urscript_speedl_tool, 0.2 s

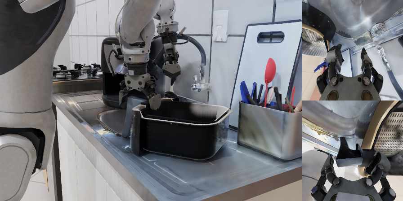R -38 225 882, 3 100 5, 90 0 -44, 118. L 84 140 1074, 14 99 -5, 16 3 99, 54. Camera 320, 0 22 98, 100 0 0

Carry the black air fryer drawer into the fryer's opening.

speedl(in_tool([-0.004, 0.004, -0.140, 0.00, 0.00, -0.08]), a=5) # right
rq_move(16) # right
speedl(in_tool([0.000, 0.000, 0.000, 0.00, 0.00, 0.00]), a=5) # left
rq_move(142) # left
